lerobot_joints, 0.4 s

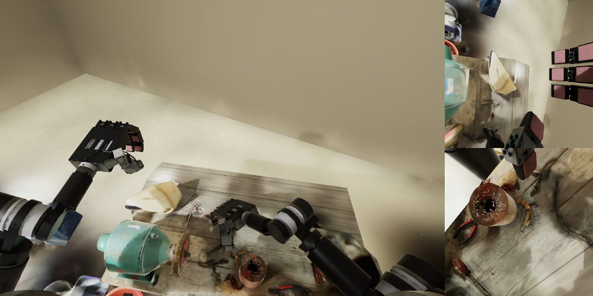R joints 129 -94 -133 -60 22 44 2, 447 -40 122, -32 70 -64, 64 -34 -69, 117, tips -38 84 167, 68 208 225, 67 235 199, 66 255 168. L joints 61 66 107 111 0 -39 151, 603 298 440, 43 -84 -33, -82 -51 25, 65, tips -26 -97 159, -18 -165 176, -26 -185 150, -24 -204 122. Torso joints 265. Base. Camera 109 1 983, 71 0 -71, 0 -100 0
{"right_j1.pos": 129.3, "right_j2.pos": -93.9, "right_j3.pos": -133.3, "right_j4.pos": -60.2, "right_j5.pos": 22.0, "right_j6.pos": 44.3, "right_j7.pos": 1.6, "right_grip.pos": 100, "right_thumb_x.pos": -38.0, "right_thumb_y.pos": 84.0, "right_thumb_z.pos": 167.0, "right_index_x.pos": 68.5, "right_index_y.pos": 208.3, "right_index_z.pos": 225.0, "right_middle_x.pos": 66.8, "right_middle_y.pos": 234.8, "right_middle_z.pos": 199.1, "right_ring_x.pos": 66.2, "right_ring_y.pos": 254.9, "right_ring_z.pos": 167.7, "left_j1.pos": 61.3, "left_j2.pos": 65.6, "left_j3.pos": 107.3, "left_j4.pos": 110.9, "left_j5.pos": 0.0, "left_j6.pos": -39.0, "left_j7.pos": 150.7, "left_grip.pos": 53, "left_thumb_x.pos": -25.6, "left_thumb_y.pos": -96.8, "left_thumb_z.pos": 158.9, "left_index_x.pos": -18.0, "left_index_y.pos": -164.8, "left_index_z.pos": 175.7, "left_middle_x.pos": -26.0, "left_middle_y.pos": -185.3, "left_middle_z.pos": 150.1, "left_ring_x.pos": -24.4, "left_ring_y.pos": -204.1, "left_ring_z.pos": 122.0, "t1.pos": 264.7, "forward.pos": 0.0, "left.pos": 0.0, "turn_left.pos": 0.0}

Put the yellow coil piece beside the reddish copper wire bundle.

{"right_j1.pos": 121.9, "right_j2.pos": -77.8, "right_j3.pos": -138.0, "right_j4.pos": -79.6, "right_j5.pos": 34.4, "right_j6.pos": 45.2, "right_j7.pos": -5.1, "right_grip.pos": 100, "right_thumb_x.pos": -37.7, "right_thumb_y.pos": 84.0, "right_thumb_z.pos": 167.3, "right_index_x.pos": 68.4, "right_index_y.pos": 208.3, "right_index_z.pos": 225.0, "right_middle_x.pos": 66.9, "right_middle_y.pos": 234.1, "right_middle_z.pos": 198.5, "right_ring_x.pos": 66.9, "right_ring_y.pos": 254.8, "right_ring_z.pos": 167.6, "left_j1.pos": 61.3, "left_j2.pos": 65.6, "left_j3.pos": 107.3, "left_j4.pos": 110.9, "left_j5.pos": 0.0, "left_j6.pos": -39.0, "left_j7.pos": 150.7, "left_grip.pos": 53, "left_thumb_x.pos": -25.9, "left_thumb_y.pos": -96.7, "left_thumb_z.pos": 158.9, "left_index_x.pos": -18.2, "left_index_y.pos": -164.7, "left_index_z.pos": 175.6, "left_middle_x.pos": -26.2, "left_middle_y.pos": -185.2, "left_middle_z.pos": 150.0, "left_ring_x.pos": -24.5, "left_ring_y.pos": -203.9, "left_ring_z.pos": 121.9, "t1.pos": 264.7, "forward.pos": 0.0, "left.pos": -0.1, "turn_left.pos": 0.0}
